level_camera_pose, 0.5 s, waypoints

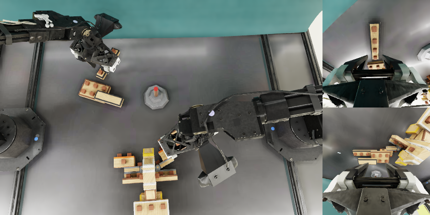R 74 576 87, 1 100 -1, -87 1 -49, 60. L -206 667 354, -3 100 -1, 90 2 -43, 50. Camera 704, 1 96 29, 100 -1 0
R519644272501600499413501451060 L449667339497600499590502457050

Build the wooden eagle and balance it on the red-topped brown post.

R518644272501600499413501451061 L449672340500600500591500458050
